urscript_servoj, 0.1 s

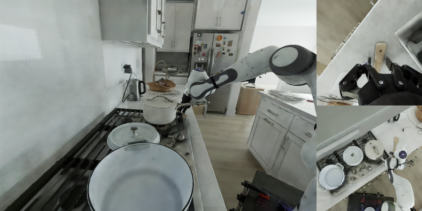R joints -49 35 34 -96 -27 144 6, 715 -248 14, 31 -6 -95, 19 98 0, 48. Camera 196 586 426, 63 -69 -35, -73 -68 3
servoj([-0.8587, 0.6194, 0.5942, -1.6759, -0.4766, 2.5092, 0.1017])
rq_move(115)

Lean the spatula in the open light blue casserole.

servoj([-0.8568, 0.6317, 0.5907, -1.6735, -0.4823, 2.5362, 0.1055])
rq_move(125)
